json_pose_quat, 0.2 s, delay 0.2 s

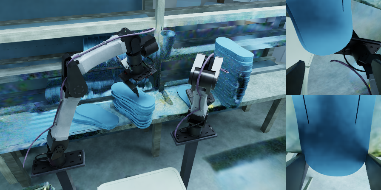R 164 -416 21, 39 3 -92, 5 -100 -1, 78. L 126 -97 233, 22 -17 -96, 38 -89 25, 86. Camera -607 107 780, 77 -21 -61, -26 -97 0
{"right": {"position": [0.164, -0.416, 0.021], "rotation": [0.012, -0.980, -0.024, -0.198], "gripper": 0.078}, "left": {"position": [0.126, -0.097, 0.233], "rotation": [0.109, 0.968, 0.204, 0.093], "gripper": 0.086}}

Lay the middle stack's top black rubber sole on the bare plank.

{"right": {"rotation": [0.012, -0.980, -0.024, -0.197], "gripper": 0.050}, "left": {"position": [0.125, -0.098, 0.216], "rotation": [0.081, 0.969, 0.216, 0.088], "gripper": 0.087}}
